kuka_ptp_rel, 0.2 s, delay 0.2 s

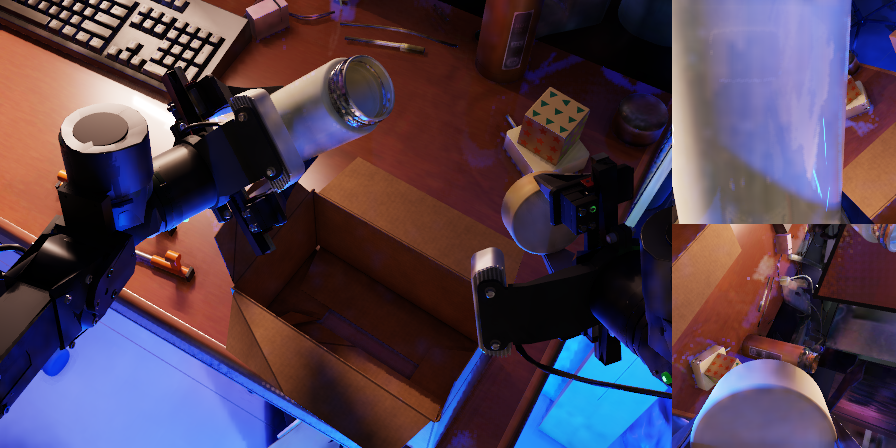R joints 32 67 78 -37 10 -86, 333 -142 326, 82 33 -47, 44 17 88, 60. L joints -19 90 73 5 27 44, 445 69 289, 67 -71 -22, -68 -45 -58, 65. Camera -5 6 874, 52 3 -86, 2 -100 -2

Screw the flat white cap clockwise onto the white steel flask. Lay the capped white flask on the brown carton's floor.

R: PTP_REL {A1 1.16, A2 -1.26, A3 -2.46, A4 2.39, A5 -2.70, A6 -6.74}
R: GRIP(19.9)
L: PTP_REL {A1 -0.63, A2 1.87, A3 0.89, A4 -0.21, A5 3.21, A6 7.65}
L: GRIP(23.6)
